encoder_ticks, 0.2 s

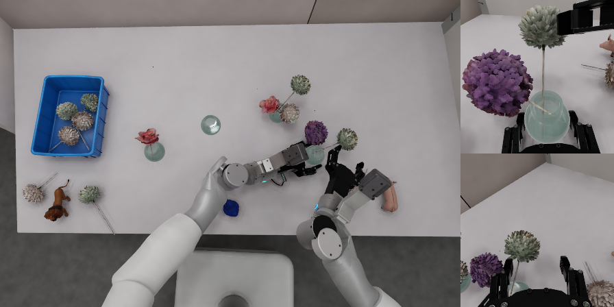R joints 7 29 -30 -112 57 5 -73, 470 -321 129, 79 -49 -37, -59 -77 -24, 65. L joints -49 -7 69 -27 -39 -8 -30, 505 -260 22, 28 -90 -34, -96 -29 0, 60. Camera 295 -15 895, 25 -1 -97, -4 -100 0
2127,2382,1703,770,2694,2100,1216,65,1491,1971,2837,1743,1605,1954,1709,60

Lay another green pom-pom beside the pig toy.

2152,2311,1731,825,2654,2140,1245,66,1491,1971,2837,1743,1605,1954,1709,47
